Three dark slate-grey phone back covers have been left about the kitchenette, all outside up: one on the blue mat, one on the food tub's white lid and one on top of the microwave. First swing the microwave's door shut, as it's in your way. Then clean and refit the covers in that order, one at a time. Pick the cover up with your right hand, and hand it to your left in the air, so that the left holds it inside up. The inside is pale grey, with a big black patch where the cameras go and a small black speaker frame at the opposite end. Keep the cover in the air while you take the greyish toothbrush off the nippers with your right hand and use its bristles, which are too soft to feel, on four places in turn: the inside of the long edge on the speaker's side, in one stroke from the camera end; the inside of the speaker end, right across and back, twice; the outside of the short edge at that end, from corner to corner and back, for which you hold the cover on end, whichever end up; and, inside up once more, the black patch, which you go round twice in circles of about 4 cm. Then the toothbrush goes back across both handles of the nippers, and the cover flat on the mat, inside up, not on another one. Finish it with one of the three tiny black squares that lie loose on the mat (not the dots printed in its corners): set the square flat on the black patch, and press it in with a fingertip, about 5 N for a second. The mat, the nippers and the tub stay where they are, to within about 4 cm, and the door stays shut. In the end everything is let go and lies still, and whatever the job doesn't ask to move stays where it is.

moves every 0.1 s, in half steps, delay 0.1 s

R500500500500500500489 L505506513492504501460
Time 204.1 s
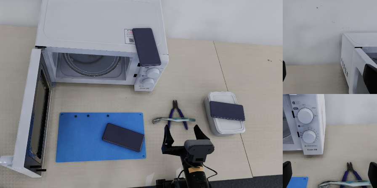C562 R572670309492528596600505507100 L424636295497501600600507503100

R500500500500500500489 L509512527484506502460
R500500500500500500495 L517522546472510503460
L524524559464514502460
L530526563460516502460
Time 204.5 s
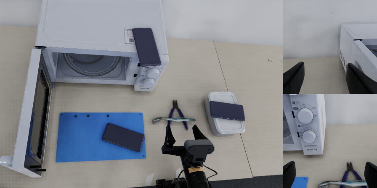C562 R572670309492528596600505507090 L425640300500513599600509499045

L534526564458518502463
L537532554455518503478
L540536544455520503500
L542542524455522503500
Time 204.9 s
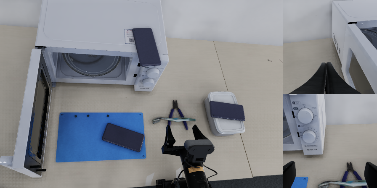C562 R572670309492528596600505507090 L430645310508537593599509488000

L546546507455524503500
L550548487455526503500
L549550473455526503500
L550548465460526502500
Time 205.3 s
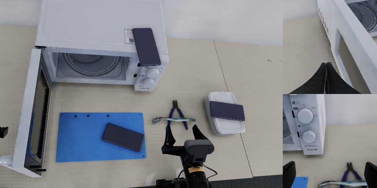C562 R572670309492528596600505507090 L436651311516556581597508475000

L548544463462526502500
L553534473470522503500
L558524482478518502500
L565510495488512499500
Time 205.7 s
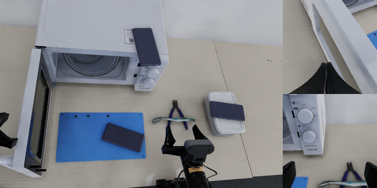C562 R572670309492528596600505507090 L444659305526572564592503460000

L566504501496512498500
L573498509502514496500
L581494516507516495500
L590490521507518493500
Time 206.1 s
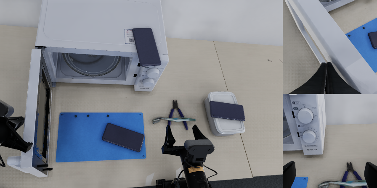C562 R572670309492528596600505507090 L455661304531576558587502451000

L592490525507516493500
L591488531509514493500
L591488535509512493500
L588488541509508493500
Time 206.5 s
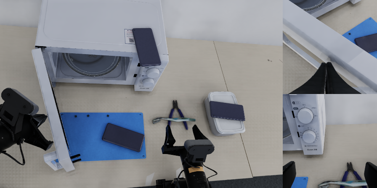C562 R572670309492528596600505507090 L469662307537574556582501443000

L588490545507506493500
L583488551509504491500
L583488555509502491500
L578488560509500491500
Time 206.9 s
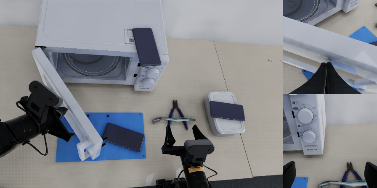C562 R572670309492528596600505507090 L482662314540572556581501441000

L576488562509498491500
L570488567509496491500
L567488569509494491500
L561488573509494493500
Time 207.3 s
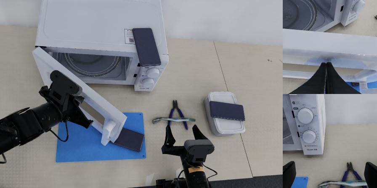C562 R572670309492528596600505507090 L492662324540569560582501443000

L557488576507492493500
L550488579509490493500
L544488583509488493500
L532490584507488493500
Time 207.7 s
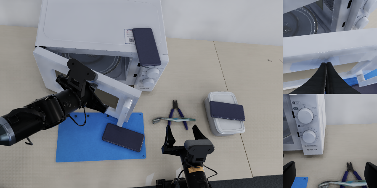C562 R572670309492528596600505507090 L501661336539566564585501447000

L526490585507488493500
L516492578507490495500
L511492571507490495500
R493504505492496495500 L505492565504492496500
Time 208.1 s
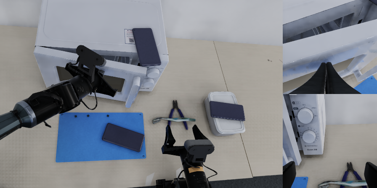C562 R572670309492528596600505507090 L505661349536563568588501453000

R485508509487490493500 L504492561504492496500
R476512516479482486500 L502492559504494496500
R468508523476478481500 L497490564506494497500
R463510526474474477500 L492488561508496497500
